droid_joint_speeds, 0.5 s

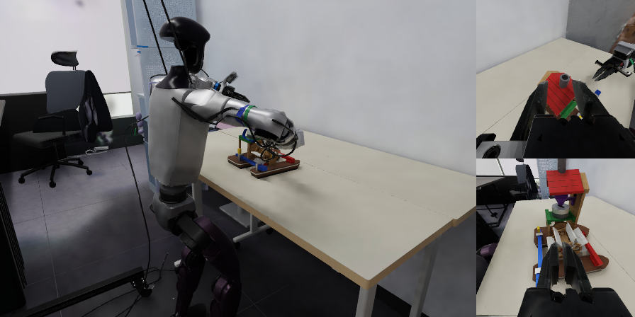R joints -45 -78 65 -3 67 -19 43, 280 -88 132, 25 93 -29, 97 -25 1, 4. L joints -52 91 -30 -30 -97 29 -4, 314 86 241, 64 -68 -36, -73 -68 -2, 36. Camera -405 -848 424, 55 76 -33, 81 -59 0

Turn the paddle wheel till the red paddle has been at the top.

[-0.26, 0.10, 0.12, -0.01, -0.30, 0.42, 0.03, 1.00, -0.39, 0.30, 0.22, 0.28, -0.37, 0.48, -0.26, 0.54]
